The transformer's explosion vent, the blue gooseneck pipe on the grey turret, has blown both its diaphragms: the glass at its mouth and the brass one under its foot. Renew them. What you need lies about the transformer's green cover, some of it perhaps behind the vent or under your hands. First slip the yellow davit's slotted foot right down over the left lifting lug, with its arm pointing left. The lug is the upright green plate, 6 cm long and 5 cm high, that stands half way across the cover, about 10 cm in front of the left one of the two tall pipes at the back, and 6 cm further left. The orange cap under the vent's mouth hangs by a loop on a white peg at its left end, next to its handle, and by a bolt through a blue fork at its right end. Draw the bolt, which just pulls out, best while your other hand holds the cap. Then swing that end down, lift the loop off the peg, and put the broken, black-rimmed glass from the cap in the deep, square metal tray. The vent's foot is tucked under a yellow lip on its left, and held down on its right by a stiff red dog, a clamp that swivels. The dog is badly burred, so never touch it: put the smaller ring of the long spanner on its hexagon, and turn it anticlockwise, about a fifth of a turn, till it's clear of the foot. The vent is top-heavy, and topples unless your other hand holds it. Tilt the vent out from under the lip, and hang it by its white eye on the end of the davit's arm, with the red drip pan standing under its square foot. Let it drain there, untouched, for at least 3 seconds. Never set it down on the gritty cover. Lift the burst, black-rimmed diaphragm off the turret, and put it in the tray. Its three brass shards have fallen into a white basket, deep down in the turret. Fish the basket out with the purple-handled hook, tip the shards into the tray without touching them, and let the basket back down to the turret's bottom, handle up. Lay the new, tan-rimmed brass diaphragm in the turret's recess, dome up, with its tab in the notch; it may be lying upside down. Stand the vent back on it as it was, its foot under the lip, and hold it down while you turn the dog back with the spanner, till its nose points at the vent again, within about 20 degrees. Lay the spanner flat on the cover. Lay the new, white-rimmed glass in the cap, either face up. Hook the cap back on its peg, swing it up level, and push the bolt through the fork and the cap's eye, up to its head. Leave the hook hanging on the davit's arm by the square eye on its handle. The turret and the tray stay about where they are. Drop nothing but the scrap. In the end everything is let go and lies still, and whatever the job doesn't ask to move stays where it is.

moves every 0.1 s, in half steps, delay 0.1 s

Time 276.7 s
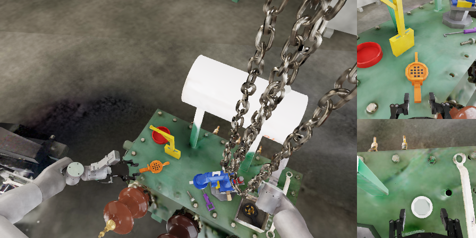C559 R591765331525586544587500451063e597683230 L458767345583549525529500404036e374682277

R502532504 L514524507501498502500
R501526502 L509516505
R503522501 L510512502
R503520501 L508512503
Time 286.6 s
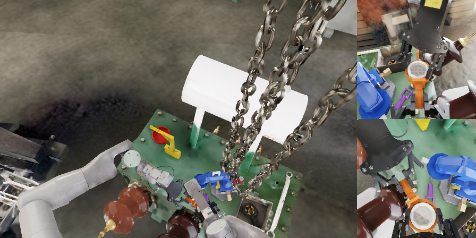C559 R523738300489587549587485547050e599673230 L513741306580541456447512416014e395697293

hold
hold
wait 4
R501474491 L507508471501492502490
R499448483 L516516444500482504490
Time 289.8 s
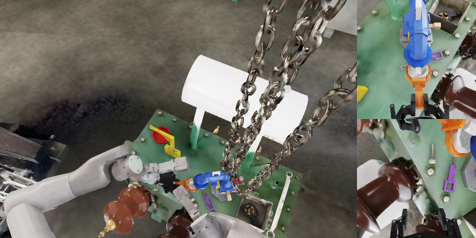C559 R521756292499597525582487556056e589667243 L503742322561579506512498401014e389692291

R491530556496502510500 L495502504
R495524561498506510500 L497500503
R494516537497504508500
R495512530499502507500e486492512
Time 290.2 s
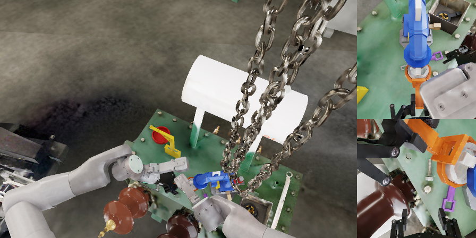C559 R519762302493597522583493555056e585671246 L503742322561579506512498401014e389690291

R496512532500502506500e485488515
R502508536502502504500
R499506529 Le498484505
R498508520499502503500 Le498482505
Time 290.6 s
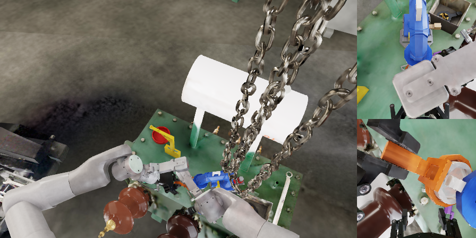C559 R519764308489597522584497554056e583670248 L503742322561579506512498401014e389690291

R495506515
R496504512499500503500e490488508
R496504512e490486508
R502502514501500502500
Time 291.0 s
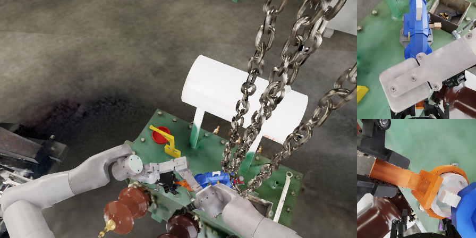C559 R518765311487597521584499554056e581670250 L502742322561579506512498401014e389688292

R500502515
R500504511
R500504504
Le500490504
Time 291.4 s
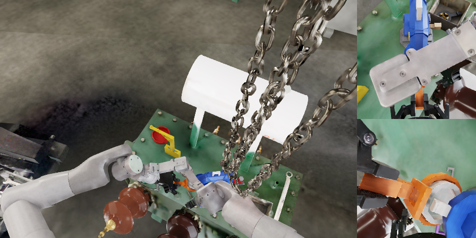C559 R518765314486597522584500554056e580669251 L502742322561579506513498401014e389687292

Le500490504
hold
hold
hold
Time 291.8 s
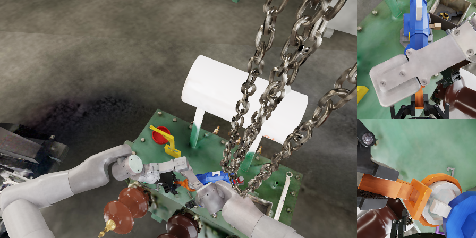C559 R518765314486597521584500554056e580670251 L502742322561579506513498401014e389686292

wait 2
R497516503501502502500
R496528506
R496530502
R496520502
R496516502
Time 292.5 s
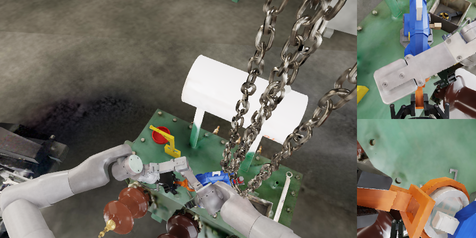C559 R518770314486597522585500553056e579672251 L502742322561579506513498401014e389686292

R497514503
R499514503
R499514503
R499516503
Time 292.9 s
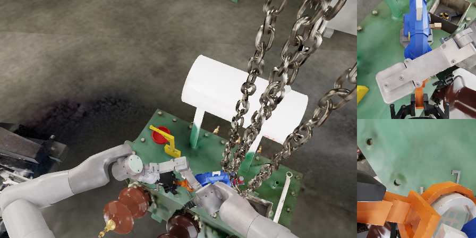C559 R517773315486597522585500553056e578674252 L502742322561579506513498401014e389686292

R496514502
R498506501
hold
hold
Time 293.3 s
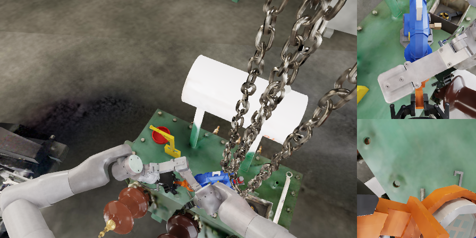C559 R517775315486597522585501553056e577675252 L502742322561579506513498401014e389686292

hold
R499500503500502500460
R501500502500502500460
R498500501500500500460
R498498501501500502475
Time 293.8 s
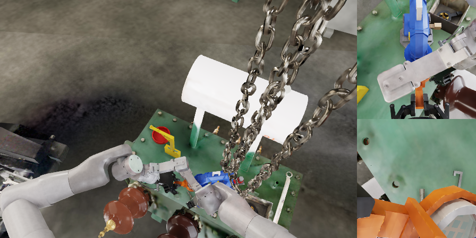C559 R517775315486597522585500553023e577675252 L502742322561579506513498401014e389686292

R498498501501500502480
R500500500500500500480
R500500500500500500480
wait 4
R504472490499502503490 L504500500
R511444480500504504490 L511500500501502497490
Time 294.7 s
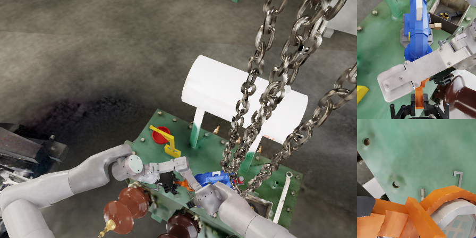C559 R517774314485597521585501552021e578675251 L502742322561579506513498401014e389686292

R515428485500506506490 L513500499
R526446470499512513490 L512502497
R535464455498516520490 L514502498
R537480454497516519490 L513500499
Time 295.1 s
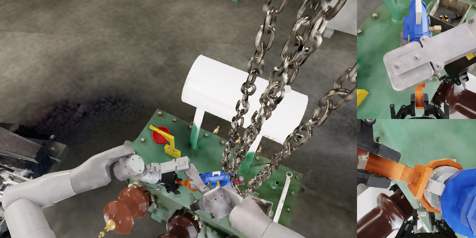C559 R520764308479595521588509547021e587670245 L505743323562579506512499401014e390687293

R538474456496520521490 L515502500
R538470452494522528490 L517504499
R545468468496524532490 L514508498501500487490e491496495
R543468484496524532490 L511512500503502475490e472494479
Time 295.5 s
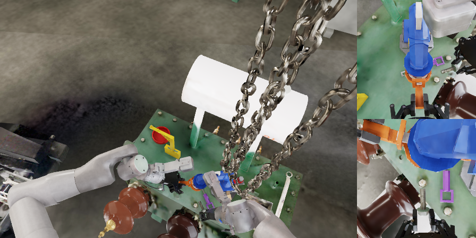C559 R527759299465591521590526535021e599669231 L508743323564577507512499401014e391688294

R540466507496524532490 L497518499503500471490
R535466522498522531490 L498518496502500469490
R525480520499514518490 L496514495499500483490
R518484518499512513490 L496512495500500489490
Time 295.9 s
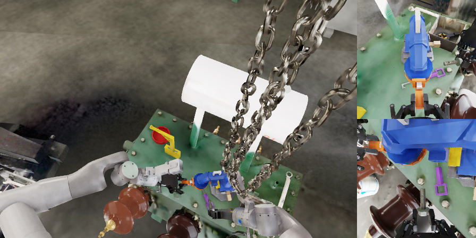C559 R534753300450583525586546521021e605670220 L509745323578562509511500401014e386688289

R513478521499512518490 L501506497501500487490
R520480522499512518490e505514485 L498510496499500487490
R516486517499510513490e504514488 L499506498501500491490
R508494514499506507490 L499506498501500493490
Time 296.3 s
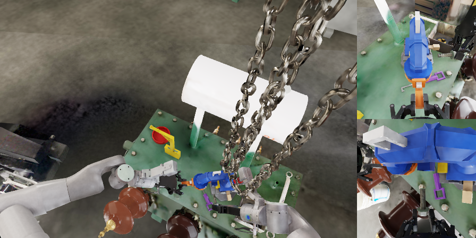C559 R537749304443577529582556514021e605671218 L509746323583555509511499401014e384688287

R502496514 L501506497499500492490
R498494516499502503490 L501506497500500494490
R497494514 L498504496500500494490
R499494513502500504490 L500504496500500494490
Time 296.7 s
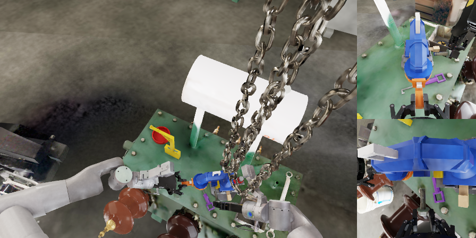C559 R538749306441576529581558511021e605672218 L509746323586550509511500401014e383689286

R497494514 L499504498500500494490
R499496513501502502490 L501502497
R499496507
hold
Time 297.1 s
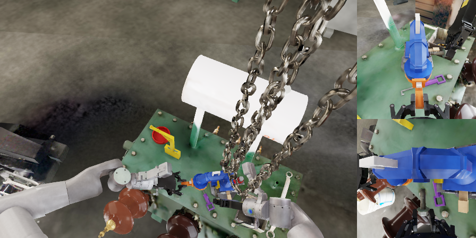C559 R538748309440574530580559511021e604672220 L509747323587548510511499401014e383689286

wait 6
R498500505496498500490
R496500510491498499490
R496496510
R497496508
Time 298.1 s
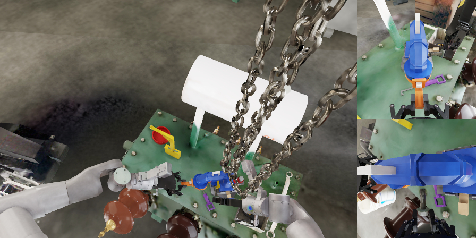C559 R537748310440575527579560509021e603672222 L509747323588547510511499401014e383689286

R500498504
R502498504
R499496503
R494496502
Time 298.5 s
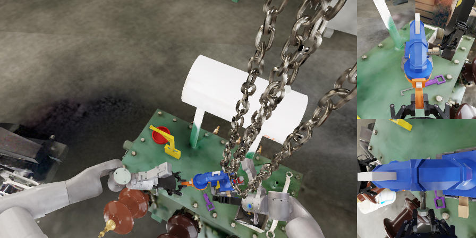C559 R537748311440575527580560509021e603672223 L509747323588547510511499401014e383689286

R497498503
hold
R499500503
R497500503
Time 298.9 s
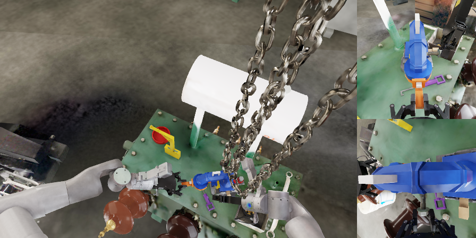C559 R537748312440575527580560509020e603672224 L509747323588547510511499401014e383689286

hold
hold
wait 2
R498498510
R498498520
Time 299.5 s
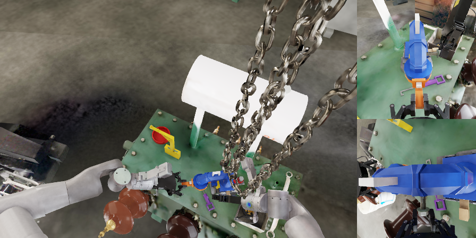C559 R537748312440575527580560509020e602672224 L509747323588547509511499401014e383689286

R497500519
R498500516
R498500516
R498500516
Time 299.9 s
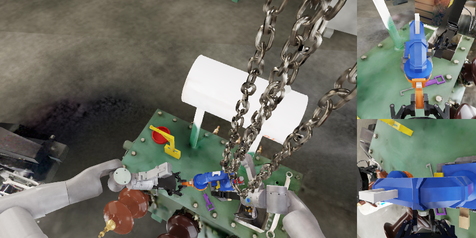C559 R537748316440575527580560509020e601672227 L509747323588547510511499401014e383689286

R498500516
R497500519
R498500522
R498500510
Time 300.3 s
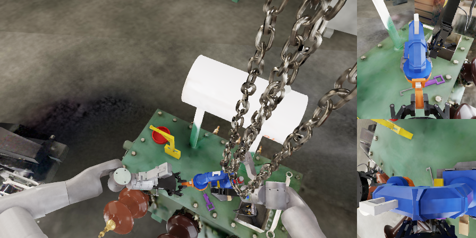C559 R536748319440575527580560509021e599673230 L509746323588547509511499401014e383689286

Re497490508
Re498490505
hold
hold
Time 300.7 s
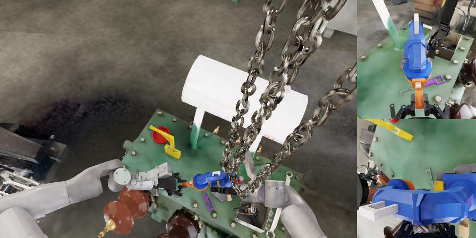C559 R536748319440576527580560510021e599672231 L509746323588547509511499401014e383689286

hold
R499498503
R500498504
R499498503
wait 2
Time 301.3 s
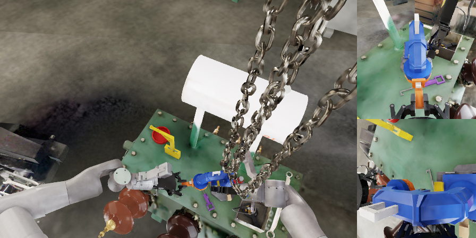C559 R536748320440576527580560510021e598671231 L509746323588547509511499401014e383689286

hold
R499500503500500500526 L500502500502500499520
R499500503500500500526 L500502500502500499520
R500500500500500500521 L500502500500500500517
R502500499500500500505 L498500501500500500505
hold
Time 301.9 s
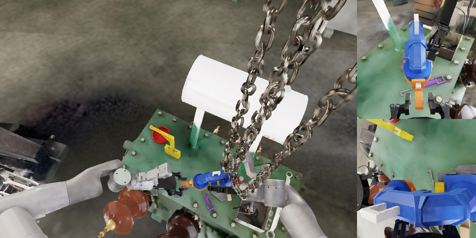C559 R536747320440575527580560510045e598671231 L510747323588547510511500401033e383689285

hold
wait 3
R504510472506502498500 L475486497
R505518444511502495500 L448472495
R504520442507500497500 L452474498
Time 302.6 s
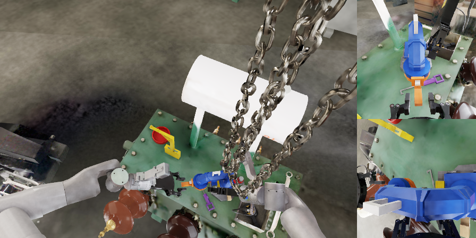C559 R536748317441575530580558512045e600672228 L506745322588547509511499401033e381687284

R498528460515502494500 L478490498
R493534473526504489500 L497498497
R488540466528502489500
R489540468527500487500
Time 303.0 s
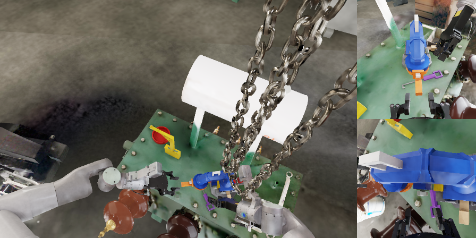C559 R536752311447573543584550519045e605674218 L502743322588547510511500401033e378683282

R493538473525500483500
R493536477525498481500
R495532483522496480500
R496530486519496479500e499526487
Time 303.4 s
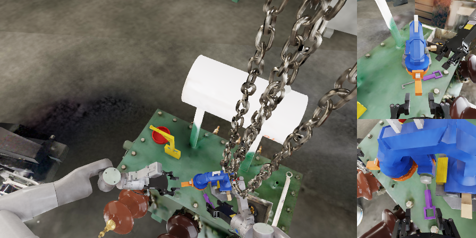C559 R535759308456569558590533529045e606677213 L502743322588547510511500401033e378683282

R498520490512498486500e498520490
R496518491511498489500
R503516497514498486500
R497520493512498486500
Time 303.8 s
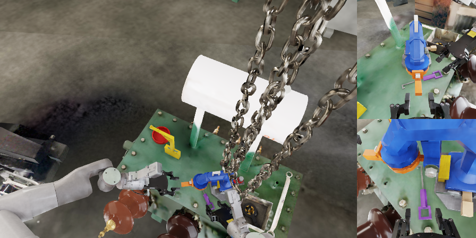C559 R536762307463567565592518534045e606680211 L502743322588547510511500401033e378683282

R495512493505498491500
R495512493505498491500
R501514497510498487500
R497518493510496487500
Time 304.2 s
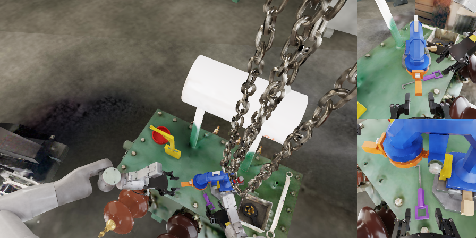C559 R536764307468565569593507536045e605682212 L502743322588547510511500401033e378683282

R495516493509498490500
R496510495505500496500
R496506495
R498504496
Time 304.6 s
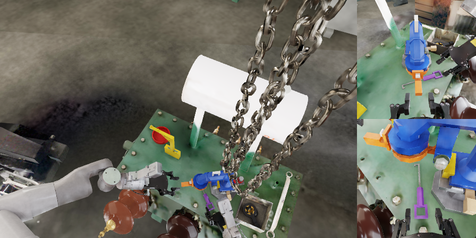C559 R536766307471563572593500537045e605683212 L502743322588547510511500401033e378683282

R498502496
R498502496
R499504498
R499504498
R499504498
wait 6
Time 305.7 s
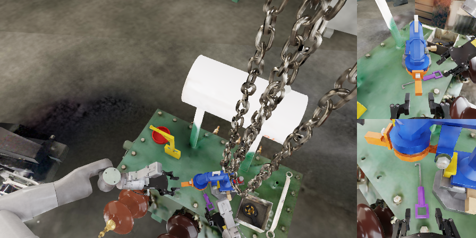C559 R535766306471563572593500537045e604684212 L502743322588547510511500401033e378683282

hold
R498512505
R496522510
R493526509497498499500
R493518505
R495514504
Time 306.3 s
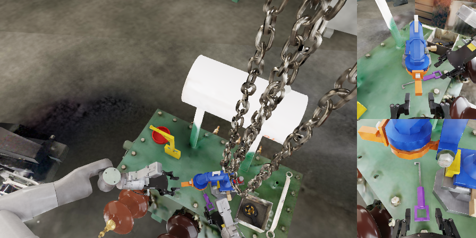C559 R535770308471563572593500537045e603686215 L502743322588547510511500401033e378683282

R495514504
R493514505
R494512507
R494512507
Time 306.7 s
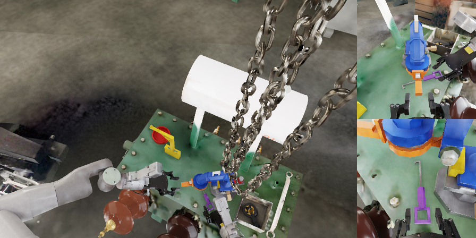C559 R534772309471563572593500537045e602687216 L502743322588547510511500401033e378683282

R495510504
R496504502
hold
hold
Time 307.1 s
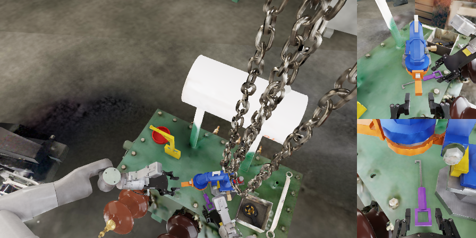C559 R534774310471564572593500537045e601688217 L502743322588547510511500401033e378683282

hold
R500500500500500500460
R500500500500500500460
R500500500500500500468
R500500500500500500473
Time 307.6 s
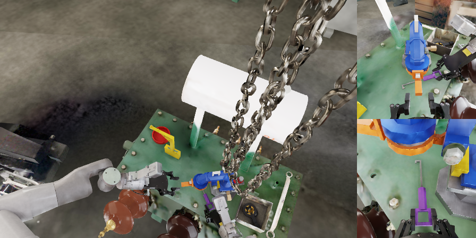C559 R534774310471564572593500538028e601688217 L502743322588547510511500401033e378683282

R500500500500500500473
R500500500500500500473
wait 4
R500472500 L488496498515504500500
R500444500 L480492498531506502500
R502452506 L474496494534506503500
R505478507 L475496491534506503500
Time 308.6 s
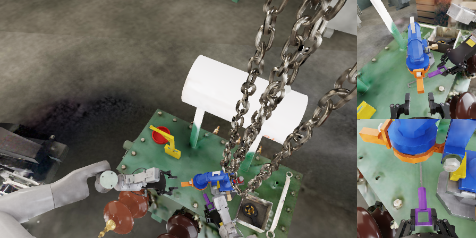C559 R533769309470564571593501538028e603686216 L499741322588545514508515401033e376680280

R503496503 L475496491535506505500
R503496501 L474494489534506503500
R474484495491500504490 L477496492529506503500
R448472489480502508490 L479500491525504503500
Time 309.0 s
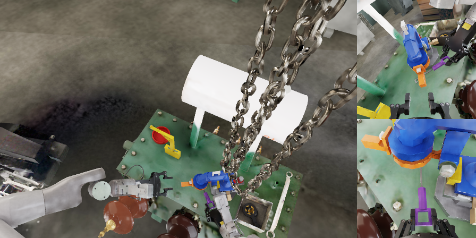C559 R533767309471565570593502537028e603684216 L495739321588542522504540409033e373675276

R432456493480500510490 L482498494522504502500
R435454499483498507490 L482500492520504502500
R436454503487500505490 L482498494521504504500
R432452504488500507490e481508534 L482500494521504504500
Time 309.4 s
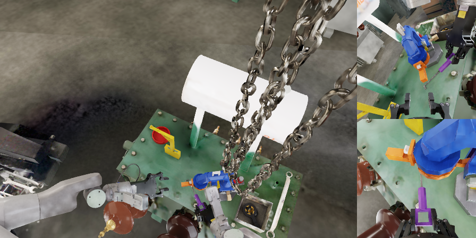C559 R522761307468573560593512535028e601683222 L491738321588539527500556417033e371672274

R451466503493498505490e487508521 L490500496513502501500
R453466507497500503490 L489502494513502501500
R448464504493500503490 L485498495520504502500
R432450509495498504490 L482498494520504502500
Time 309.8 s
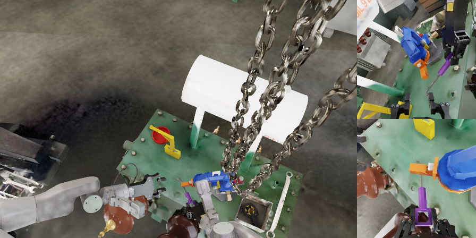C559 R512754307466576555593517533028e598684227 L489737320588536530498567426033e370670272

R456464509 L488500496513502501500
R456464509501498502490 L489502494514502503500
R451458512499500503490 L485498495520504502500
R438448517499500503490 L482498494520504502500
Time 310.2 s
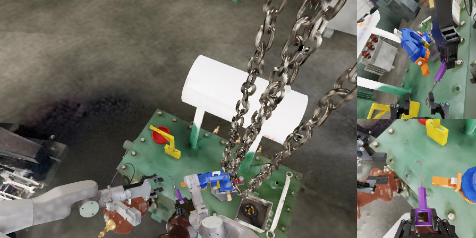C559 R502747309465577553593520532028e593683234 L486736320589532533496577436033e370667271

R459464511 L488502496512502504500
R463468509e477506523 L490502498512502502500
R465470510501500502490e477508523 L490500498515502500500
R460470508 L488502496512502502500
